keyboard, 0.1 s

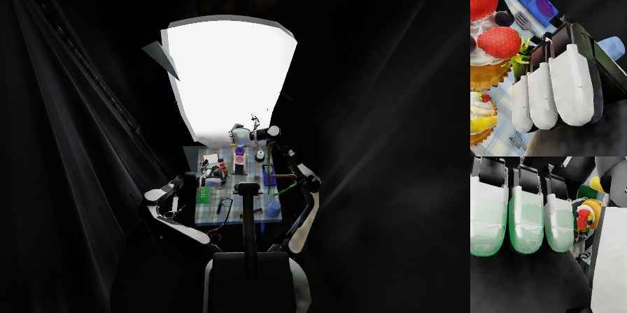R 25 940 777, -11 87 48, 97 0 22, 0, tips 50 89 64, 57 73 72, 27 85 -5, 45 78 -12, 57 80 -32. L -79 1113 636, 33 65 69, 90 1 -43, 55, tips 35 -114 75, 40 -35 83, 18 -76 6, 34 -76 -8, 49 -75 -21. Camera 1256, 0 84 55, 100 0 0

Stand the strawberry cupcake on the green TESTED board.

L> a14 f4 s3 q2 x44
